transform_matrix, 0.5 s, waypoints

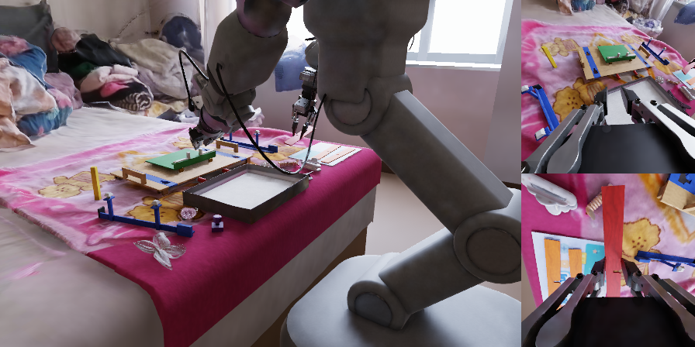R 379 -307 88, 23 8 -97, 94 23 24, 29. L 312 241 178, 71 -39 -59, -32 -92 22, 22. Camera -461 948 466, 59 -73 -33, -78 -63 0
right matrix: -0.242 0.942 0.232 0.379 0.970 0.231 0.076 -0.307 0.018 0.243 -0.970 0.088; gripper: 0.029
left matrix: 0.626 -0.319 0.712 0.312 -0.028 -0.921 -0.388 0.241 0.780 0.223 -0.585 0.178; gripper: 0.022

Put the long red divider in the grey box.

right matrix: -0.443 0.714 0.541 0.412 0.896 0.364 0.253 -0.122 -0.016 0.597 -0.802 0.119; gripper: 0.015
left matrix: 0.563 -0.703 0.435 0.436 -0.257 -0.649 -0.716 0.087 0.786 0.291 -0.546 0.148
